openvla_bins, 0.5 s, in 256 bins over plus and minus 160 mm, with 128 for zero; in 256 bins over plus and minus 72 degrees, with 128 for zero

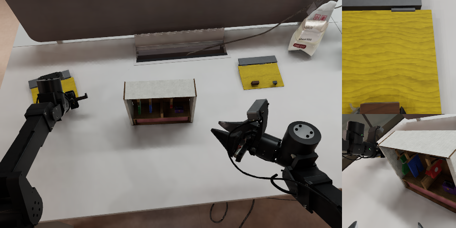R 123 35 622, -84 -36 41, 53 -35 77, 44. L -378 -50 884, -23 -22 95, 94 -29 17, 26. Camera 756, 0 -50 -87

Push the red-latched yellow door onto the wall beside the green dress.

103 126 135 114 126 140 111 128 116 104 128 128 128 0
